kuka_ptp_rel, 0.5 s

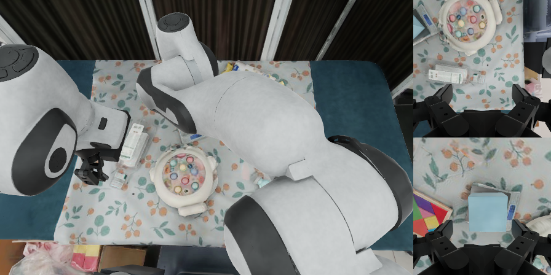R joints 30 36 3 -90 -3 127 40, 595 133 135, 3 1 -100, -78 -63 -3, 85. L joints 1 -42 -1 -154 0 112 46, 325 253 301, 0 1 -100, -100 0 0, 85. Camera 159 -7 857, 40 7 -91, 13 -99 -2

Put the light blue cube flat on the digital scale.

R: PTP_REL {A1 -0.02, A2 0.03, A3 0.03, A4 -0.23, A5 -0.12, A6 0.35, A7 0.16}
